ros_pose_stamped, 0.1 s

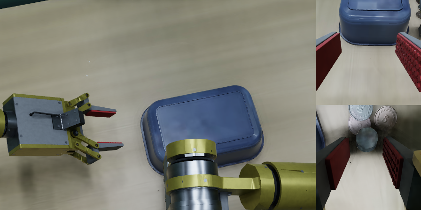R 329 -2 22, 1 4 -100, -99 16 0, 37. L 466 82 103, 0 -75 -66, -100 0 0, 57. Camera 187 62 952, 34 -8 -94, -23 -97 0
right_pose: {position: {x: 0.3289, y: -0.0016, z: 0.0217}, orientation: {x: -0.647, y: 0.762, z: 0.013, w: 0.015}}
right_gripper: {position: 0.0367}
left_pose: {position: {x: 0.4662, y: 0.0824, z: 0.1029}, orientation: {x: 0.644, y: -0.646, z: 0.291, w: 0.290}}
left_gripper: {position: 0.0572}

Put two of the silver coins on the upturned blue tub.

right_pose: {position: {x: 0.3290, y: -0.0023, z: 0.0142}, orientation: {x: -0.647, y: 0.762, z: 0.011, w: 0.015}}
right_gripper: {position: 0.0390}
left_pose: {position: {x: 0.4642, y: 0.0832, z: 0.0986}, orientation: {x: 0.645, y: -0.645, z: 0.288, w: 0.291}}
left_gripper: {position: 0.0568}
